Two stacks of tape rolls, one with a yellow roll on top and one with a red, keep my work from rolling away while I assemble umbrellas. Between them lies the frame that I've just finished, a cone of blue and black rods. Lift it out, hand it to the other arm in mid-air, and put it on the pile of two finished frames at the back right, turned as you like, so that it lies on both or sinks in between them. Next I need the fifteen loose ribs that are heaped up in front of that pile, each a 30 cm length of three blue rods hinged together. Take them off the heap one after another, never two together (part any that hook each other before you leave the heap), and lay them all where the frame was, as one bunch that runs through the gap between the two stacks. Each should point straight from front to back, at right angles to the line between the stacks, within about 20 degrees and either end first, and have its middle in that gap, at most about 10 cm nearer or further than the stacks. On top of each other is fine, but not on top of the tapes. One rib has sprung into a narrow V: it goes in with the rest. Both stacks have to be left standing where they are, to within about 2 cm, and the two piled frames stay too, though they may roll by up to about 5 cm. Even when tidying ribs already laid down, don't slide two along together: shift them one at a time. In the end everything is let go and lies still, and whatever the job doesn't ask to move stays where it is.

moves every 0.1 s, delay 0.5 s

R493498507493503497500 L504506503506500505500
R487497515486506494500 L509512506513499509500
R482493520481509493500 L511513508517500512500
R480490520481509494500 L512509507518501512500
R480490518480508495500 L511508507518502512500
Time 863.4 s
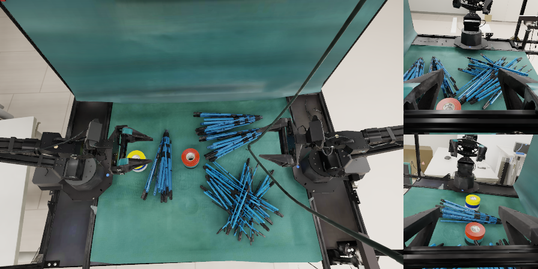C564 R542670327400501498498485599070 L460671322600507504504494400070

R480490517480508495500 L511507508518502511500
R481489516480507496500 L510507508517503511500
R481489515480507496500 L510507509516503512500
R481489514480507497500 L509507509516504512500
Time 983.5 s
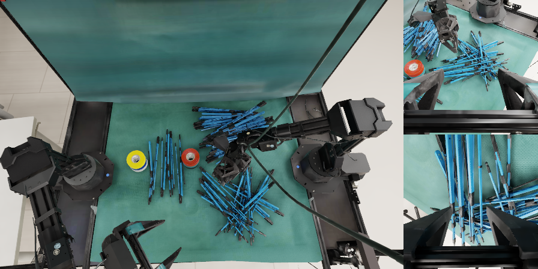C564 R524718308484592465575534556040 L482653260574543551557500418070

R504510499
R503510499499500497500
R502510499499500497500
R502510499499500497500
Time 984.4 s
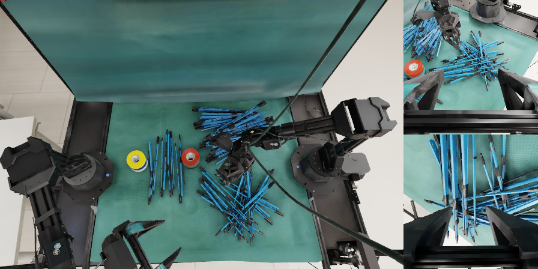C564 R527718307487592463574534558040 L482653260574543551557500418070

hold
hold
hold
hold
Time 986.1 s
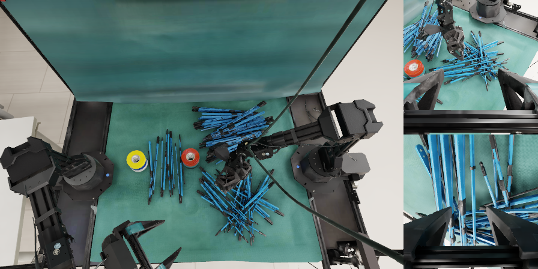C564 R526731302487592463574534558040 L482653260574543551557500418070

R500507494
R500506495
R500503496
R501501496
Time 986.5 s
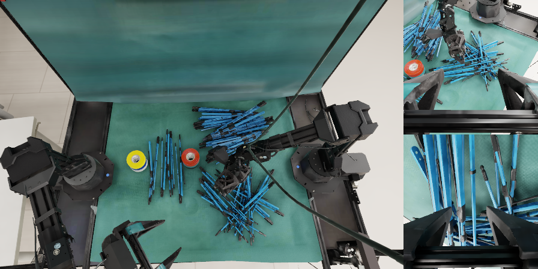C564 R525735301486592464574534558040 L482653260574543551557500418070

R501500496
R501500496
R500499498
R500499499
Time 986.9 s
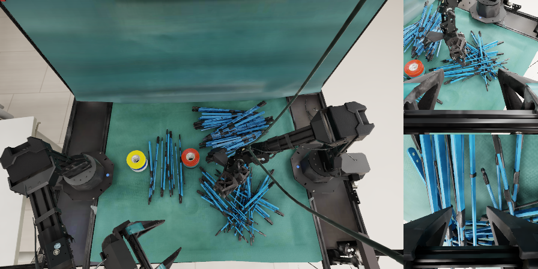C564 R525737300487592464574534558040 L482653260574543551557500418070

hold
hold
hold
R500499500500500500460
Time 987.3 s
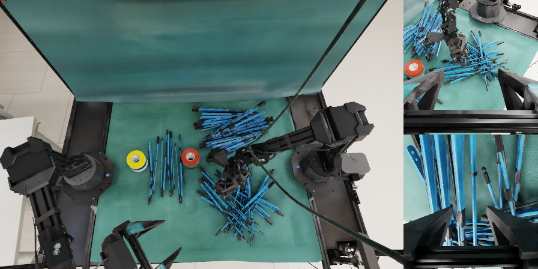C564 R525737299487592463574534558040 L482653260574543551557500418070

R500499500500500500460
R500499500500500500475
R500499500500500500477
R500499500500500500477
R499499500500500500477
R499488500
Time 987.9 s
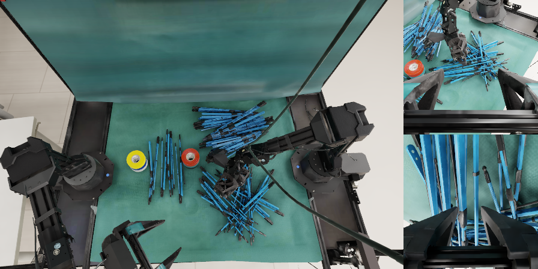C564 R525737299487592463574534558024 L482653260574543551557500418070

R498477500
R496460500503500505490
R495450501507500509490
R495443501511500512490
R495440501512499513490
R495459500508499509490
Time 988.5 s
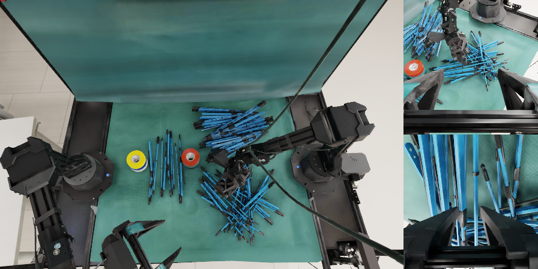C564 R526733299488592464574532559024 L482653260574543551557500418070

R496479501504499505490
R496493502
R496495501
R495495501
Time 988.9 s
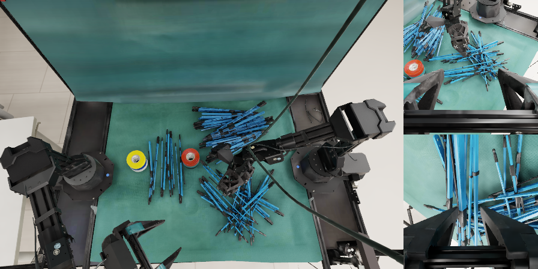C564 R526717300478594473571534562024 L482653260574543551557500418070

R495496500
R496496500
R497498501
R498499500
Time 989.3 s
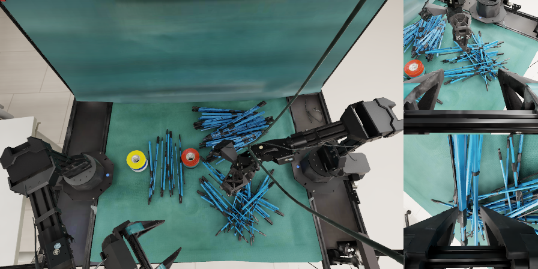C564 R526713300476594476569534564024 L482653260574543551557500418070

hold
hold
hold
hold
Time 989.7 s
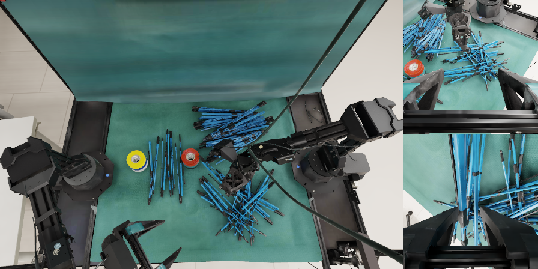C564 R525712300475594476569535564024 L482653260574543551557500418070

R487503507501505499490
R474506514501510498490
R468509518502512497490
R465511522502513496490
R465512521502513495490
R466512520502512495490
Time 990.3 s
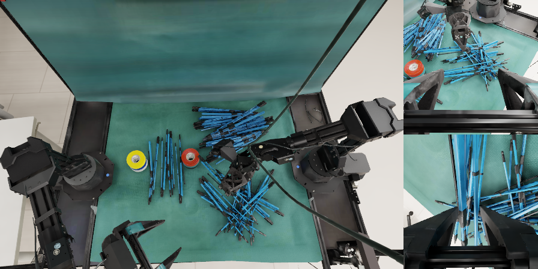C564 R523711300474594477569535563024 L482653260574543551557500418070

R466513520502512496490
R466514521502513496490
R467514521502513496490
R467515521502512496490
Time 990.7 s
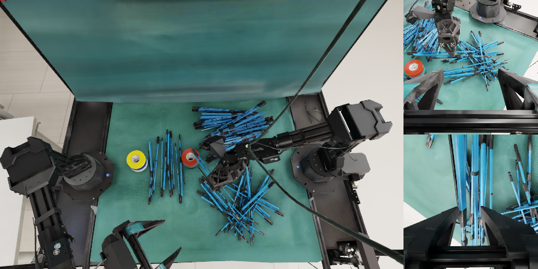C564 R511714305474595482579532552024 L482653260574543551557500418070

R466515522502512496490
R468516521501512496490
R468515521501512496490
R467515522501513496490
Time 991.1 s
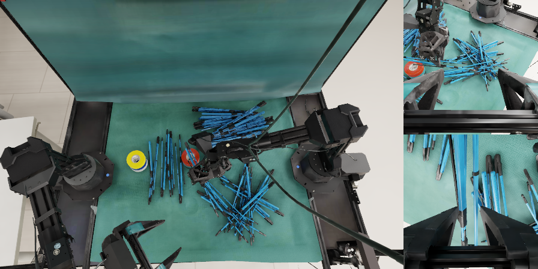C564 R498718310475596488588528539024 L482653260574543551557500418070

R468514521501512496490
R469516520501512497490
R470518520501511497490
R473517519501511497490
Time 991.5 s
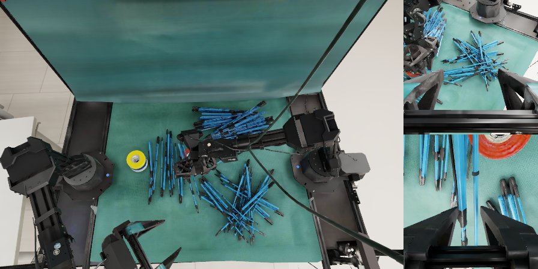C564 R486723316478597493594523526024 L482653260574543551557500418070

R482512515501507497490
R489512510501504499490
R494513508500503499490
R495514507500503499490
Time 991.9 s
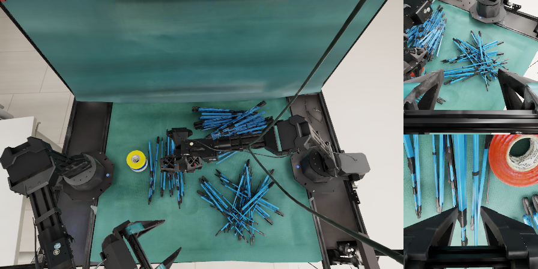C564 R474729321481598496597519512024 L482653260574543551557500418070

R496511507
R497509506
R497507506500502500490
R498506506
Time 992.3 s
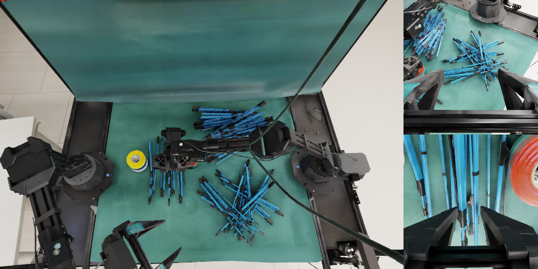C564 R468735323483599498598517506024 L482653260574543551557500418070

R498505506
R498505506501502500490
R498505506
R499501505
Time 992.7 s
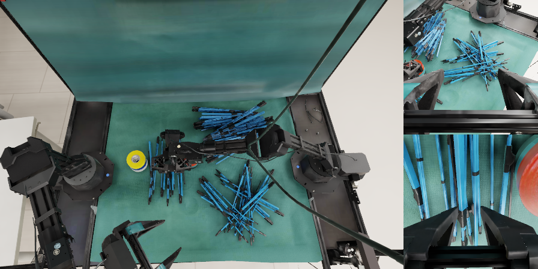C564 R467739324484599498599516505024 L482653260574543551557500418070

R500499505
R500497504
R500497504
R500497504
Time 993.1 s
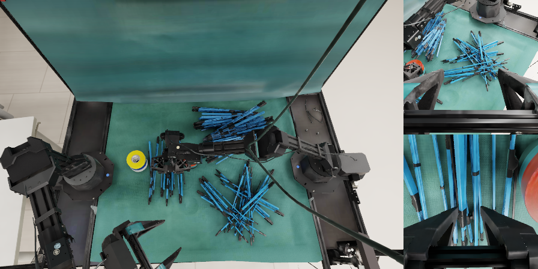C564 R466742325484599499599516504024 L482653260574543551557500418070

R500498504
R500498503
R500498502
R500498501
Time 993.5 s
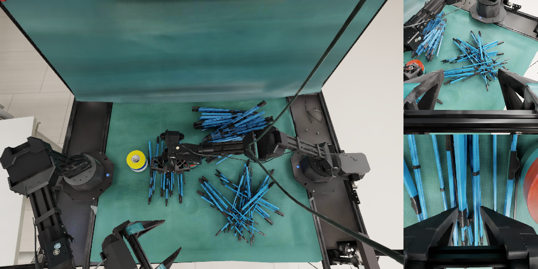C564 R466742325484599499599516503024 L482653260574543551557500418070

R500498500
hold
R500499500500500500514
R500499500500500500514
R500499500500500500512
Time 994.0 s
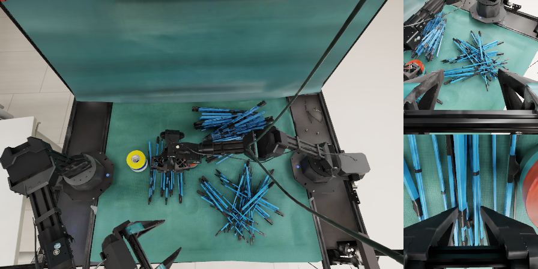C564 R466742326484599499599516503024 L482653260574543551557500418070

hold
hold
hold
hold
R506479499499499501500
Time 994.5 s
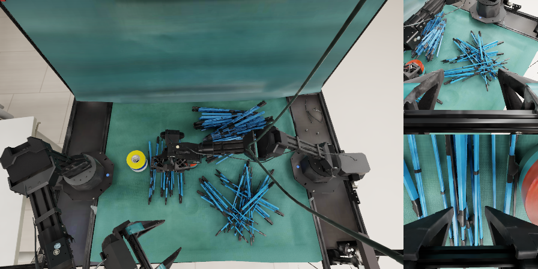C564 R466742326484599499599516503036 L482653260574543551557500418070

R512458497
R522455492498494504508
R531467487497490505508
R533480485496489506505
R536488483495489505500
R538492481495488505500
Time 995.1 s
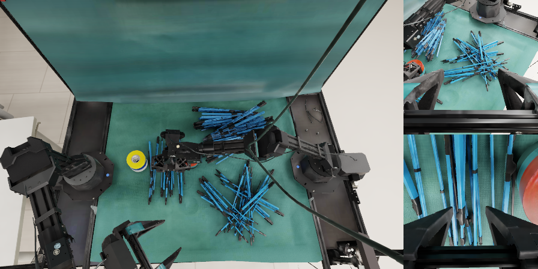C564 R467737326484599499599516503037 L482653260574543551557500418070

R537494481495489505500
R537496481495489505500
R539498480494488504500
R538499480494488504500
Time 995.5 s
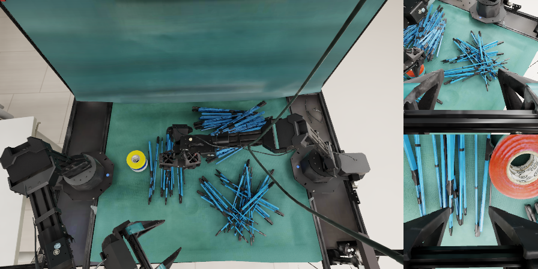C564 R480727322477597491596524515045 L482653260574543551557500418070

R539500479494488504500
R541501479494488503500
R540502479493489503500
R540503480493489502500
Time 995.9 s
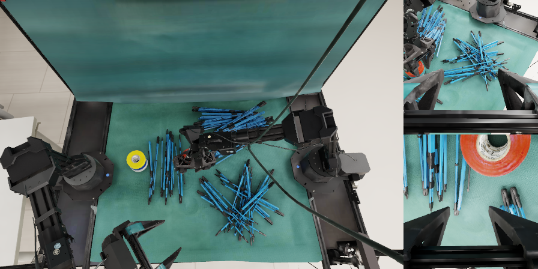C564 R490724318473595484592531525045 L482653260574543551557500418070

R540504480493489502500
R538505482493490501500
R527505487495494500500
R523507490496495500500
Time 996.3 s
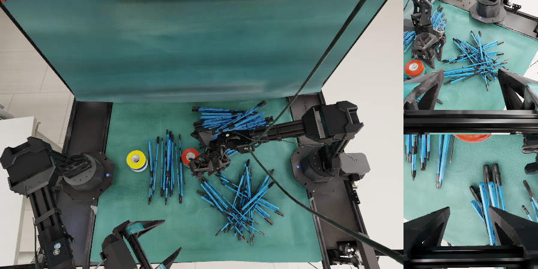C564 R503721312471592473585538536045 L482653260574543551557500418070

R522507490496495500500
R522507491496495499500
R519507492496496499500
R516508493497497498500
